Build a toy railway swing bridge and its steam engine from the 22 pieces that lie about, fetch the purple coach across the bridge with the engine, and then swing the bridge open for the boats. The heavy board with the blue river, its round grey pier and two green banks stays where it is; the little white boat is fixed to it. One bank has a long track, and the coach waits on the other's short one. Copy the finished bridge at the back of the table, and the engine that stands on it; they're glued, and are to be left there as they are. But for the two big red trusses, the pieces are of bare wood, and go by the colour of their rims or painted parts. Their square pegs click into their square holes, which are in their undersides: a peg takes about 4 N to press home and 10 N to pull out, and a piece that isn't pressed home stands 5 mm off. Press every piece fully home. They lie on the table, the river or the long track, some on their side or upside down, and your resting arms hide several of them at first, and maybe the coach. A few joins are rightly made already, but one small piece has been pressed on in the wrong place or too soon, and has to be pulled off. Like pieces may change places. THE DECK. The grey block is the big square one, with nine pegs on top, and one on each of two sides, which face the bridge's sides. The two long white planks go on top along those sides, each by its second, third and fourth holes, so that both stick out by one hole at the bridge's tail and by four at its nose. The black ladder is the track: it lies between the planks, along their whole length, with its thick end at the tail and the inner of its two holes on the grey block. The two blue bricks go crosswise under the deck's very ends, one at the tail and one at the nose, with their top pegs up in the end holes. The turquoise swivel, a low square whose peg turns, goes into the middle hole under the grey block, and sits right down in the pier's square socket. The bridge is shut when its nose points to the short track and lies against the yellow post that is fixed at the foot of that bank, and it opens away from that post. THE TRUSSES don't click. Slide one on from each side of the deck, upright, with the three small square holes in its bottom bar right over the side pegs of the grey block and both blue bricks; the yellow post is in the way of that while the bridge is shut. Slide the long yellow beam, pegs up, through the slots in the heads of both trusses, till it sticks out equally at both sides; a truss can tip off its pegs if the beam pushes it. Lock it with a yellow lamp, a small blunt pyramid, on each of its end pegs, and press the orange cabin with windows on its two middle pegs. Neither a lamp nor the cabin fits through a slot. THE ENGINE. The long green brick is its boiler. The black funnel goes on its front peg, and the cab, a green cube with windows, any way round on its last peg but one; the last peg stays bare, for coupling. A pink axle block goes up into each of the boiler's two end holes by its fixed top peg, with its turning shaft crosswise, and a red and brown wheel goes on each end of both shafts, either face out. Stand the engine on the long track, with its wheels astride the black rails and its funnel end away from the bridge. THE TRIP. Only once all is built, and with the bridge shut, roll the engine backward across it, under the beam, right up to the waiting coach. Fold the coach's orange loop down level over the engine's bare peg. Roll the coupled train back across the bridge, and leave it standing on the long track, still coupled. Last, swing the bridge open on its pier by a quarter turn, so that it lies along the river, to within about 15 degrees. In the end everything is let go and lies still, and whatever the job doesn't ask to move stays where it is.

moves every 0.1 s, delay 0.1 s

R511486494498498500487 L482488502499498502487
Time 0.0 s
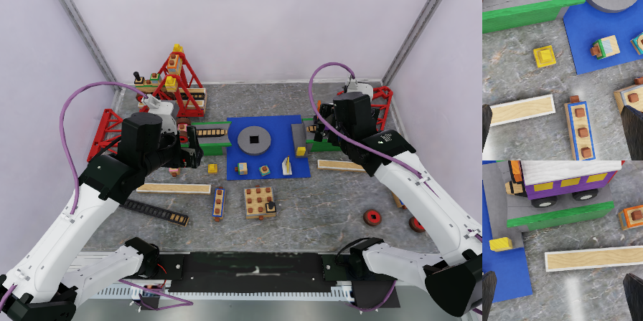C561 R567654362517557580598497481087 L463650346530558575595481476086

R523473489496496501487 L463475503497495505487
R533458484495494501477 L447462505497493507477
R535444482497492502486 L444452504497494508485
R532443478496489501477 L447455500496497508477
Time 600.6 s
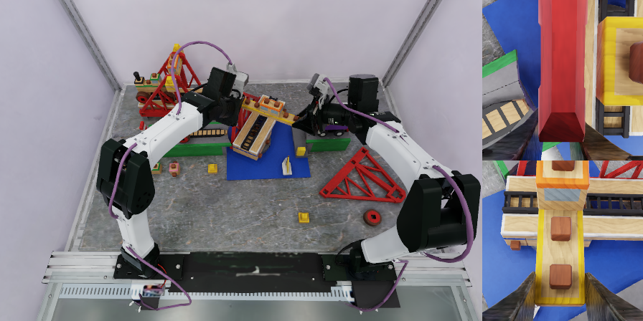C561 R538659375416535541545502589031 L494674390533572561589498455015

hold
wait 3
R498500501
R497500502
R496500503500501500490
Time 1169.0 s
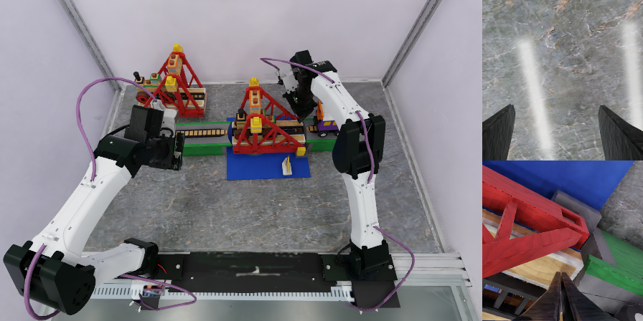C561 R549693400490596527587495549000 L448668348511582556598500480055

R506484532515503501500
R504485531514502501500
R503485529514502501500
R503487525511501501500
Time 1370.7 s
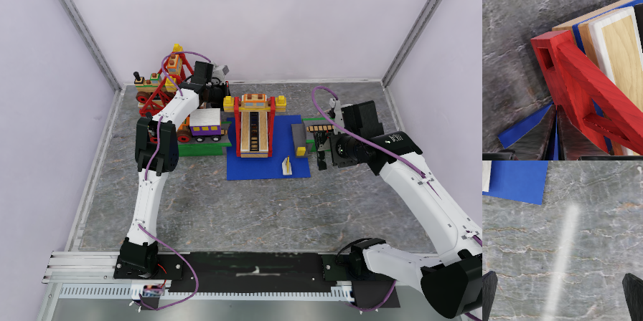C561 R564668346490582556598500517086 L493700424561565546580450467000

L507501503499497500500
L505501503499497500500
L504502502499497500500
L502503499498497501500
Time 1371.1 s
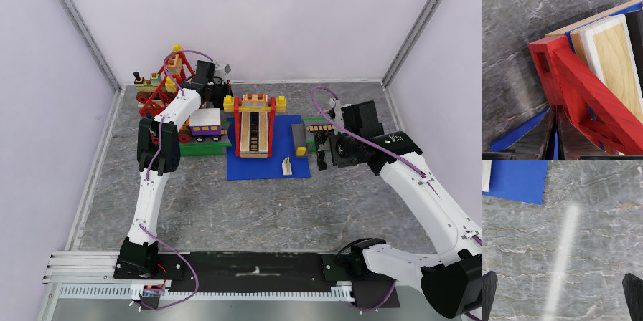C561 R564668346490582556598500517086 L495700425561564546579449466000

L502503499498497501500
L501503499498497501500
L501502499498497501500
L501503499498497501500
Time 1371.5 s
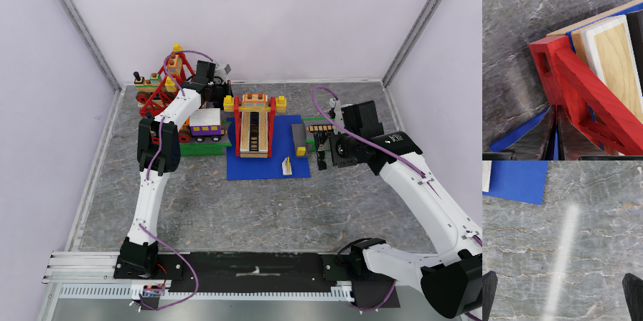C561 R564668346490582556598500517086 L495700425561564547579449466000

L501502499
L501502498
L501501498
L500501498
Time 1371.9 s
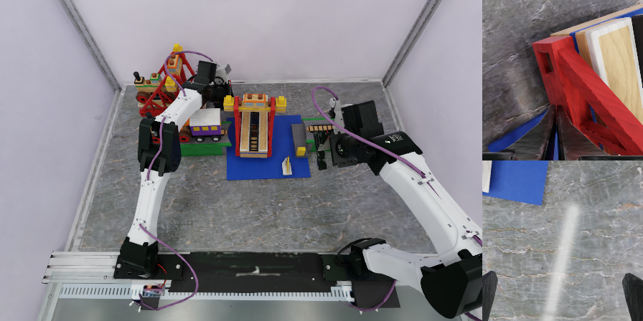C561 R564668346490582556598500517086 L495700425559565548581450469000

L500501498
hold
L500501498
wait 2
L498501499
L495500500
L493500501
L491500502
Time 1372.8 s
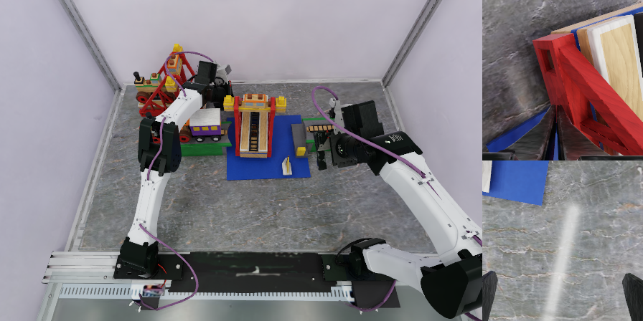C561 R564668346490582556598500517086 L495701425559566547581450469000

L487495502
L484490502
L482480500
L480469499
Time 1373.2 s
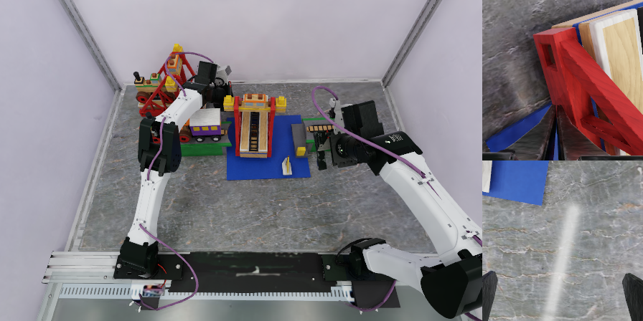C561 R564668346490582556598500517086 L495701424559567546581449470000

L478459498503500499500
L478448498505500499500
L479433495507500499500
L479424490508500499500
